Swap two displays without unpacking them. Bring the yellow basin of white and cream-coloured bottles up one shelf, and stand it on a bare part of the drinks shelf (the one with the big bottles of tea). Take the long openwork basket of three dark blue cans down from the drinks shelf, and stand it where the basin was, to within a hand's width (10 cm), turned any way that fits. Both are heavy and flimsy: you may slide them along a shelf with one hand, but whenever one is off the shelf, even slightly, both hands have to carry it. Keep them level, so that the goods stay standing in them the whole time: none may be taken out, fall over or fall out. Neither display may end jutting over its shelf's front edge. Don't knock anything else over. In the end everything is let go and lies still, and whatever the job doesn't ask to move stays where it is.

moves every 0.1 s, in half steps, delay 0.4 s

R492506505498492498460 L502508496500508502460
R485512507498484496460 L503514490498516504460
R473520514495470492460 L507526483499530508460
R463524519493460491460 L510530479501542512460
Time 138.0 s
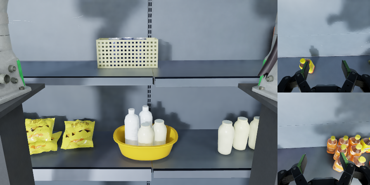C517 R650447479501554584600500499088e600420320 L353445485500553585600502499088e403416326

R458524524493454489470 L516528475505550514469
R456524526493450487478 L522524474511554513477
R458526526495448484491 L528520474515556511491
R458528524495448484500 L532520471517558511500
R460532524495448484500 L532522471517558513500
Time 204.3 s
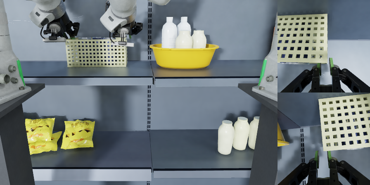C517 R488515508500549587400496503025e553393414 L426519511506564576400505505025e353400413

R486524523 L498506504e478522504
R484520521 L500504502e478520502
R484520521
R487520517
R491516513
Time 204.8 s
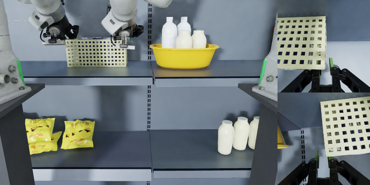C517 R488517509500549587400496503025e551395415 L425521512506564576400504505025e353401416

R492510505 L506502497
R494502499 L506500497
R496496496 L506500496
R499492494 L504500496
R504492496 L499502494
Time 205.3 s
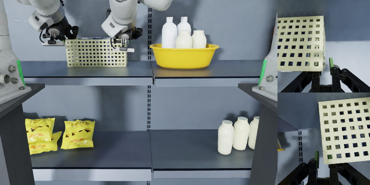C517 R487520512499548588400496501025e549397417 L424522513506563577400503505025e352401416

R506494497 L498502496
R506492497 L496500496
R506492497 L496500498
R504492498 L494500499
R504492496 L494500499
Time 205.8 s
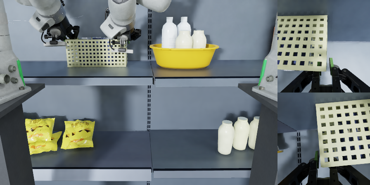C517 R486520512498548588400496500025e549398417 L425522512507563577400506504025e350403416

R504494496 L494500499
R506494496 L496500498
R506498496
R506498497
R506500497
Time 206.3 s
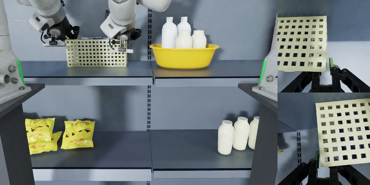C517 R486520512498548588400495501025e549397417 L425522512507563577400505505025e350403416

hold
hold
hold
hold
hold
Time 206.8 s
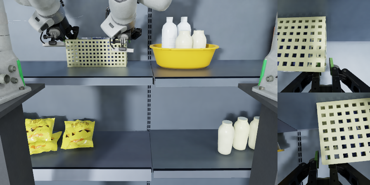C517 R487520511498548588400495501025e550397417 L425522512507563577400505505025e350403416

R498500502500500500475 L500498500500498500475
R498500500500500500475 L500498500500498500475
R498500500500500500475 L500498500500498500476
R498500500500500500491 L498500500500498500492
R500500502500500500495
R500500502500500500495
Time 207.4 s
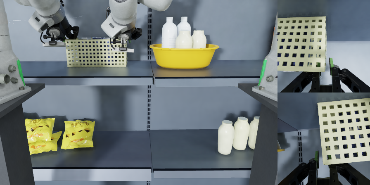C517 R487520511499548588400496501009e550397417 L425522512507563577400505505009e350403416

R500500502500500500495
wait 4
R500492502 L498492500
R500484500 L498484500
R500474496 L498474496
R499466492 L497464494
R501462490 L499462494
R505462488 L503466494
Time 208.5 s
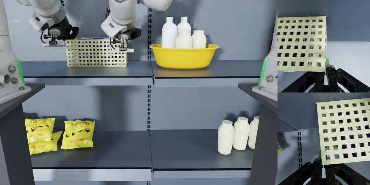C517 R486520511498548588400496500005e550397417 L425522512506563577400505504005e350403415

R509470489 L508474497502506500496
R511476493 L510482501502508500496
R512480495 L510486505502508500496
R510482497 L509488507500508500496
R510482497 L509488507500508500496
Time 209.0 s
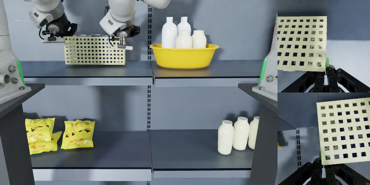C517 R485516510497548588400495499005e551395416 L424518510504563577400505501005e350401411

R510482497 L509488507502508500496
R510484497 L507488507502508500496
R508486499 L507490509502506502496
R506492501 L503492510
R502496502 L501494508
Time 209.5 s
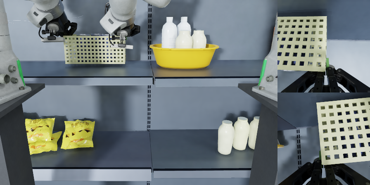C517 R485516510497548588400495499005e552395415 L424518509505564577400505502005e351401409

L499498506
L498500504
L498500504
L498500504
L498500504
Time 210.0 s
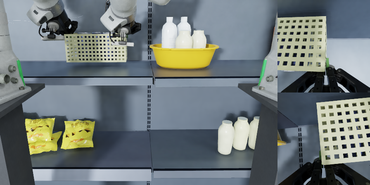C517 R486514509498548587400495500005e553393415 L425516510507563577400505504005e351400409

L498502504
L498502504
L498502502
L498502502
L498502502
L498502502
R510488499 L510486499
R522472494 L522470494
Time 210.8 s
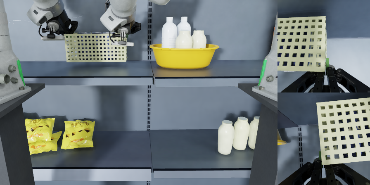C517 R487514509498548588400496501005e554393414 L425516510507563577400504505005e352400409

R543444488 L541444484
R561420481500496500495 L558422475
R578400469500494500495 L577404457500494498496
R589388460498490500495 L589398442498492498496
R597388458498484502495 L596400430498488496496
R597390460498480502495 L600404425500486496496
R585406465500474504495 L588422420500484496496e504494474
R571420466500472504495 L575434417500482496496e501498486
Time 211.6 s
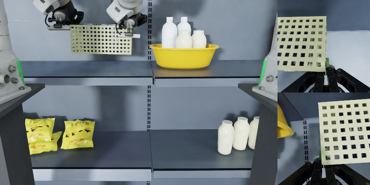C517 R495504509500547588400496502005e563388411 L433505510505563578400503504005e355396406

R558434469500472504495 L563448420499482494496
R543448466502470504495 L551464411499478494496
R533458463502470504495 L544476404499476494496
R527466462502470504495 L538482400499474494496
R516472454502470504495 L529490395499476494496
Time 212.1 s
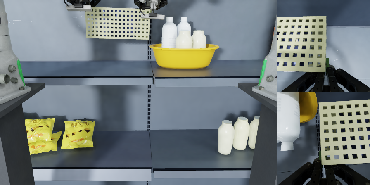C517 R513489503491549587400497492005e589379402 L452489498496562578400502494005e363390402

R508478451502470504495 L523496396499476494496
R502482452504472504495 L517500396501476494496
R491486447504474506495 L509504397502476496496
R485490445503474506495 L503506395502476496496
R481492443503476506495 L499508398502478498496
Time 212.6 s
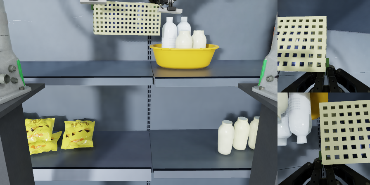C517 R519486496478550584403497477005e603378396 L459487481485563576402502479005e368388404

R473494440503476508495 L493510398502478498496
R469496438505478508495 L487510399504480500496
R465496439505478508495 L486510401504480500495e531490515
R460498435505480508495 L482514401504482500495e531490515
R458500433505482508495 L478514402504482500495
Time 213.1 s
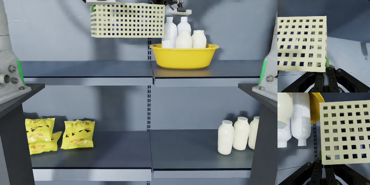C517 R518489486468551580407498464005e609378393 L461489463477564573406503467005e374385406

R456500433505482510495 L476514404504484500495
R454502432505484510495 L472516406504484500495
R452504430505484510495 L470518406506486499495
R452504430505484510495 L468520408506486499495
R450510428505486510495e473496488 L466524409506488501495
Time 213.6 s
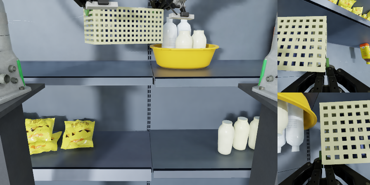C517 R514493474460551576411498455005e610379392 L459494445470565570409503458005e381382408

R448514426505488508495e463494489 L462528409504490502495
R446520426503492508495 L458530413504490504495
R445528422501494506495 L456536413502492504495
R447536420501496506495 L456542413502492504495
R449540420501498506495 L457546415502494504495
